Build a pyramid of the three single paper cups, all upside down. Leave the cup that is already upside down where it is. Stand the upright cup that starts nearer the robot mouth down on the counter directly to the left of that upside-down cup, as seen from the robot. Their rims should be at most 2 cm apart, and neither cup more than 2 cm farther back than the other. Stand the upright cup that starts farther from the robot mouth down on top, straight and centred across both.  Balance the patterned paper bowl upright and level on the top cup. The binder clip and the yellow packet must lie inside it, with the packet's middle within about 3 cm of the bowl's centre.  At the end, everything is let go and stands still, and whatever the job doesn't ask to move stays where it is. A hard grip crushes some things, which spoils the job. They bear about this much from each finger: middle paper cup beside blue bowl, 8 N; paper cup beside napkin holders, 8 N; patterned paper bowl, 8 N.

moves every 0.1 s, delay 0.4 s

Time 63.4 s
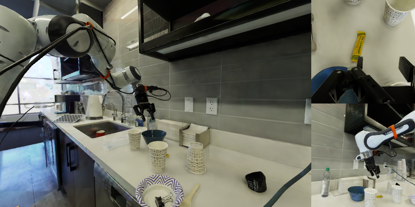C504 R490542429528590467418505443055e424459344

R490555503506505505500
R483543505503502503500
R485524503501502502500
R489510500
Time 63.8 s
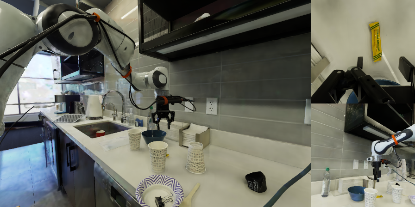C504 R510559426503600498404502474055e436462336

R492503498
R493501497
R493501496
R493501496
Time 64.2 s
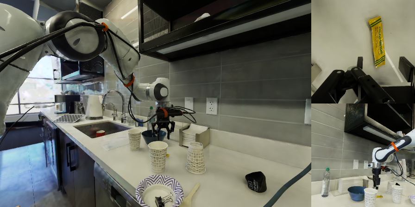C504 R508569428501600500403501475055e439464337

R494500497
R495498497
R497497498
R498497499
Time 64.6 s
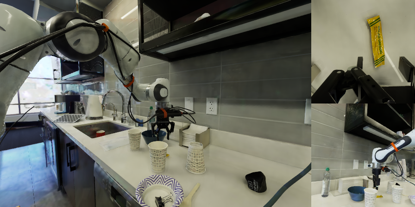C504 R507570428501600500403501476055e439464337

R499498499
hold
hold
hold
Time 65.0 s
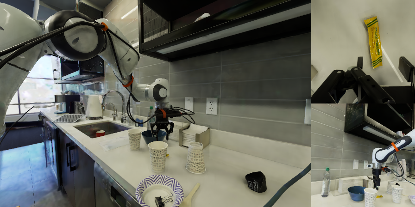C504 R506570427501600500403501476055e438464337

hold
hold
hold
hold
